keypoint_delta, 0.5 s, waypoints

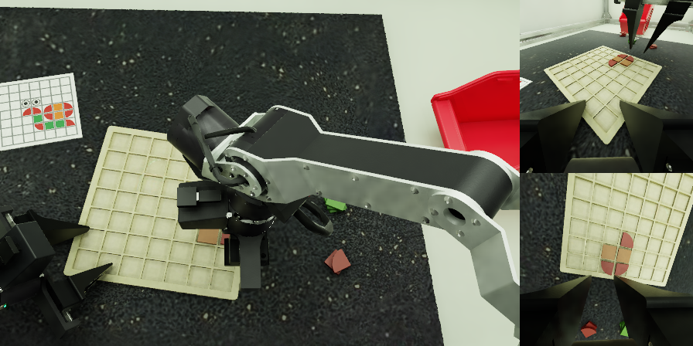R 40 652 239, -3 100 7, -4 -7 100, 35. L -141 676 222, 64 58 51, 59 5 -80, 54. Camera 691, 9 89 44, 100 -10 0

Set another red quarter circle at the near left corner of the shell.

R615492490523499488489503491 L494512489487518494489523485
